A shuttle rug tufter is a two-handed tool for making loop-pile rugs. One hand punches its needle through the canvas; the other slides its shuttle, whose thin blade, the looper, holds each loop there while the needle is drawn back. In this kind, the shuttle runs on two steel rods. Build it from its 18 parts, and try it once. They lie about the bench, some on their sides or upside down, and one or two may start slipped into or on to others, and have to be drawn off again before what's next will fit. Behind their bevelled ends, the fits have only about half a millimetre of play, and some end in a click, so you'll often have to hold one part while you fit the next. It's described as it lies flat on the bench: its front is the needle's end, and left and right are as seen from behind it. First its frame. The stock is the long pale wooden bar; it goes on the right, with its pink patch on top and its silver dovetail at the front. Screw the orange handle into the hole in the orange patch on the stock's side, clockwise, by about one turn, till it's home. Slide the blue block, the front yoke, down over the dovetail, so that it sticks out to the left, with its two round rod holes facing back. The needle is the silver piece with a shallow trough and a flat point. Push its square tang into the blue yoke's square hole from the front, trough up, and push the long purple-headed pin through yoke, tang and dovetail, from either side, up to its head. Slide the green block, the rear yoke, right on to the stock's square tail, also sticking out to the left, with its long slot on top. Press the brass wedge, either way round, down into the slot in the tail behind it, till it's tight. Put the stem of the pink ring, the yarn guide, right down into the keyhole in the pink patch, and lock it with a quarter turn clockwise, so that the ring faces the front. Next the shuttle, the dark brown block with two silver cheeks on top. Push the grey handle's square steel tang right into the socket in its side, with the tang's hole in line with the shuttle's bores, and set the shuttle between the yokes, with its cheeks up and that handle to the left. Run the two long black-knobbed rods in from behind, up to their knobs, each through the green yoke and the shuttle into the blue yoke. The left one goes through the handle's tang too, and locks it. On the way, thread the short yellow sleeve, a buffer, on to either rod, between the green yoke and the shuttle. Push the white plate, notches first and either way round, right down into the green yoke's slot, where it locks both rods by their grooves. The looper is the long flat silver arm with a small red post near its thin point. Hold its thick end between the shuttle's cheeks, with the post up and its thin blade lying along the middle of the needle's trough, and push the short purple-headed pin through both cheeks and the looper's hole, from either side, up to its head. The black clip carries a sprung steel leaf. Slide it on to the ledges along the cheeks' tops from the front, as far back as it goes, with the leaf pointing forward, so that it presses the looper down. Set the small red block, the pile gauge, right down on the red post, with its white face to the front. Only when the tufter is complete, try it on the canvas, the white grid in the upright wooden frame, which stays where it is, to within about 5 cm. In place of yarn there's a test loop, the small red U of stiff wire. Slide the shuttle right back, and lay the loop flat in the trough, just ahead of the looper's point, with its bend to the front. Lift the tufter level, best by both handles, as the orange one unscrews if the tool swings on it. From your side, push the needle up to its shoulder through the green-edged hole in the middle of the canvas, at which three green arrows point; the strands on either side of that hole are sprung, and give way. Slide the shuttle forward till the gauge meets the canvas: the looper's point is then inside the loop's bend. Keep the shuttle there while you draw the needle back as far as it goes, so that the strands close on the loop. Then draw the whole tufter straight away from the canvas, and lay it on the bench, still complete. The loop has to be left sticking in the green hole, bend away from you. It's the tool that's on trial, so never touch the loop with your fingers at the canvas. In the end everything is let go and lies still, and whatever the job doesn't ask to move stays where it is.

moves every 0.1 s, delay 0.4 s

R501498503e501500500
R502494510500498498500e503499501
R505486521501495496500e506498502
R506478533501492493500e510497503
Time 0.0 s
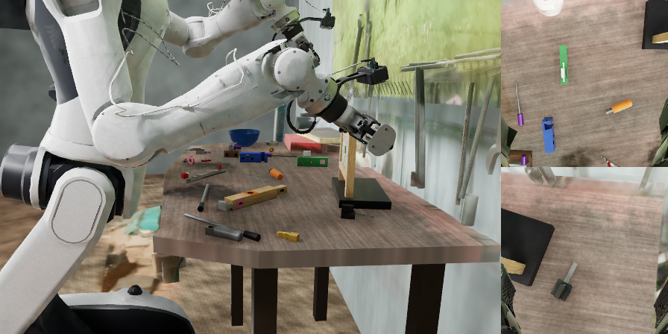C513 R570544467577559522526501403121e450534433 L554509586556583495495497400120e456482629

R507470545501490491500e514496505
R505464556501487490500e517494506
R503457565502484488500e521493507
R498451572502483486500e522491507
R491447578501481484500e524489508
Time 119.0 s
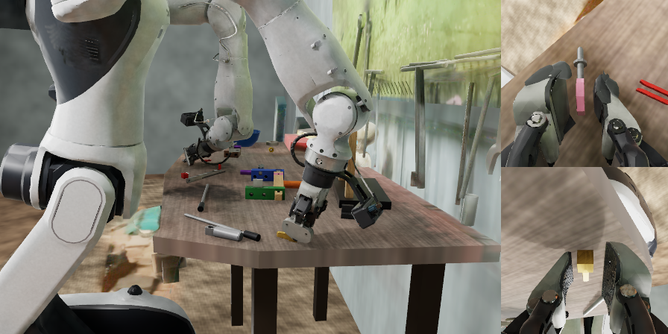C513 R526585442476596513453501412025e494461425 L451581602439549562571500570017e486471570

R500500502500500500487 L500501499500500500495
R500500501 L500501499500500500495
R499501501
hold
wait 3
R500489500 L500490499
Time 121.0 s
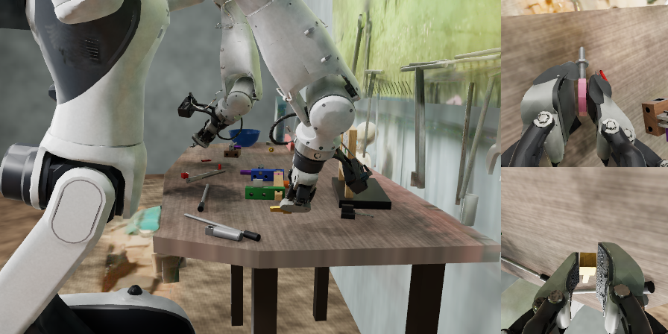C513 R524575460483587546504547412014e489458417 L460565594441562551519449584006e484448575

R496491530520483478490 L525492487518465476495
R495491530520485476490 L526495485518462476495e489483446
R495492530519487475490e489526484 L528496485518460475495e487487440
R495491530519488474490e487530484 L531497487519457475495e486492445
R497490530519490473490 L532497487518455475495e486497452
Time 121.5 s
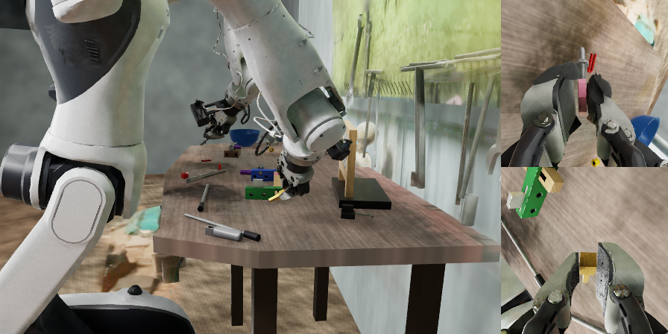C513 R523571476491569572554564445014e486463411 L469560584445575538452435560006e481438573

R496491528517492473490 L532498485517453477495e487501457
R496492527516493474490 L531498485517452479495e490501470
R496493524514495477490 L531498484515451481495e494500484
R497496521511496479490 L530498482514450482495
R497500516508497484490 L528498482512449485495
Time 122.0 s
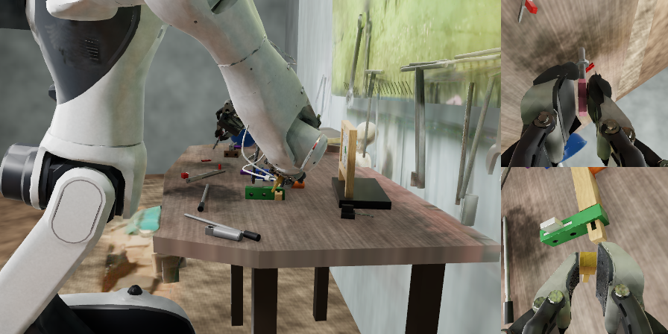C513 R522566492500544590590540481014e482475406 L479559576452584524413451499006e477434554

R498504512506499488490 L527498482511449487495
R500508506504500492490 L526498483509450489495e507490531
R500509503502499496490 L524498484507455491495e508487542
R501506501 L522499478503456493495
R501502500 L522500479503457494495
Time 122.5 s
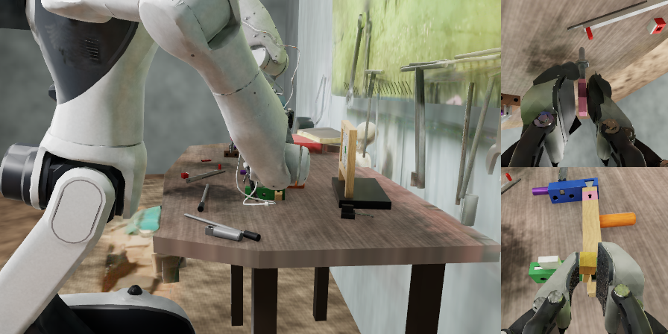C513 R520563503505523597600506493014e482484408 L491559567463592509433481428006e475434548

L522502483503457496495e506500530
R502500499 L521503484502458497495e506501535
R502500499 L521503480499457498495
L521504481499457499495
L520504485500460500495
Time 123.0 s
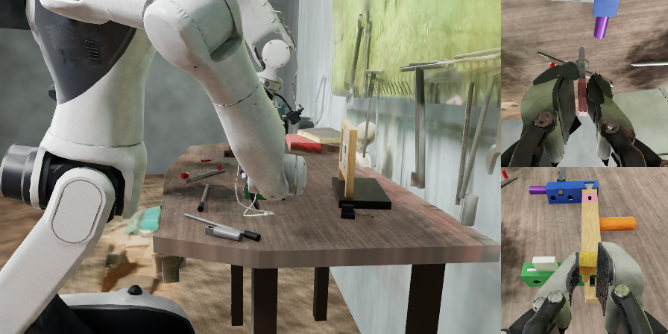C513 R519565505505520598600501494014e483488410 L503559558475597495509497400006e477432559

L518504487499463502495
L516504488498468502495e504508516
L514504490498472502495e503507515
L512502490497475503495
L511502491498477503495
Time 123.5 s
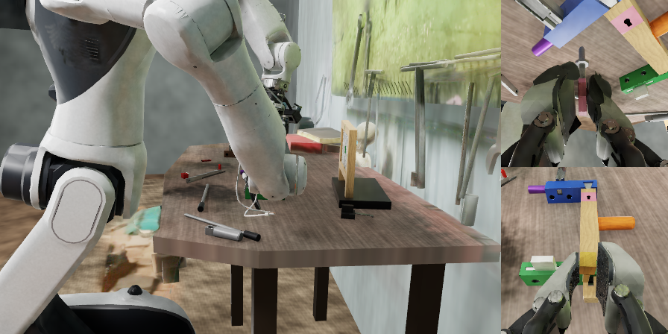C513 R520565504505520598600501494014e483488410 L514561549486597480576497435006e480434571

L510505494499480503495
L508508495499483502495e503512519
L505510497499489501495e503514525
L502509496498494501495
L501506497499497501495
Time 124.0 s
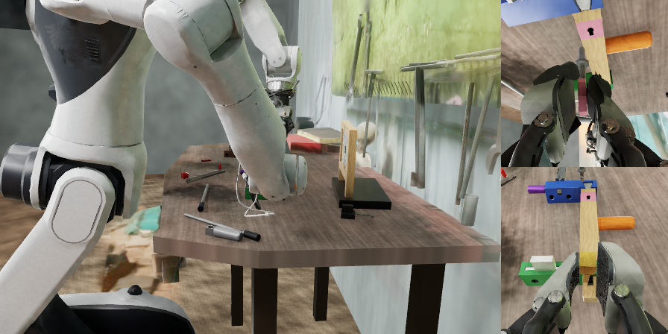C513 R520565504505520598600501494014e483488410 L521562544494595471598500478006e481437576

L501503500e501504506
Le500502506
hold
hold
hold
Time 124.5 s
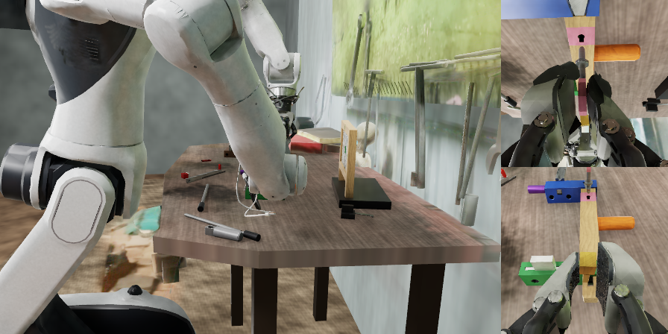C513 R520565504505520598600501494014e483488410 L523566542497595469600501493006e482442581

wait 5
R500501501500500498490
R501501501500500496490
R501502501500500495490
R501502501500500494490
R501502501500500496490
hold
